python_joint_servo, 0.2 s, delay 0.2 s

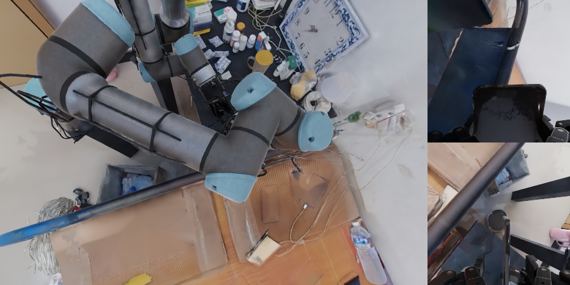R joints 107 -48 41 -57 -87 -84, 578 108 438, -42 -7 -90, -89 -17 43, 57. L joints 61 -80 146 -221 -73 73, 543 164 386, 90 -16 -42, 43 8 90, 79. Camera 623 -97 1041, -12 24 -96, 73 68 8
right.servo_j([1.867, -0.842, 0.709, -1.000, -1.520, -1.471])
right.gripper.move(0.057)
left.servo_j([1.063, -1.389, 2.556, -3.856, -1.271, 1.276])
left.gripper.move(0.079)

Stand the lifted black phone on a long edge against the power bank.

right.servo_j([1.871, -0.910, 0.878, -1.134, -1.520, -1.491])
right.gripper.move(0.035)
left.gripper.move(0.039)
